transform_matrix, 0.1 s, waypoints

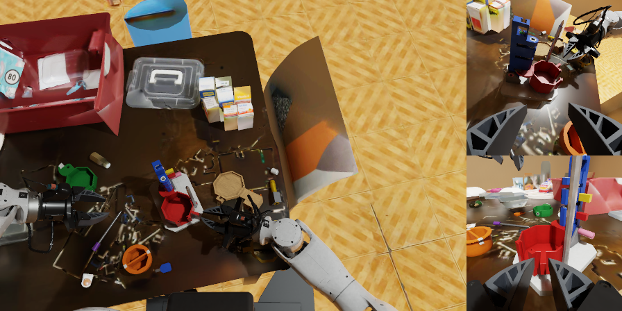R 325 54 89, 28 92 -27, 96 -30 -1, 17. L 322 332 203, 16 -78 -61, -86 -41 29, 57. Camera 69 -40 1194, 38 2 -92, 1 -100 -1
right matrix: 0.088 0.955 0.282 0.325 0.255 -0.296 0.921 0.054 0.963 -0.009 -0.269 0.089; gripper: 0.017
left matrix: 0.477 -0.863 0.164 0.322 -0.477 -0.412 -0.777 0.332 0.738 0.292 -0.608 0.203; gripper: 0.057

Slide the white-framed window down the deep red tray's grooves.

right matrix: -0.090 0.992 0.087 0.315 0.299 -0.057 0.952 0.065 0.950 0.112 -0.292 0.097
left matrix: 0.478 -0.862 0.167 0.322 -0.475 -0.414 -0.776 0.332 0.739 0.291 -0.608 0.203
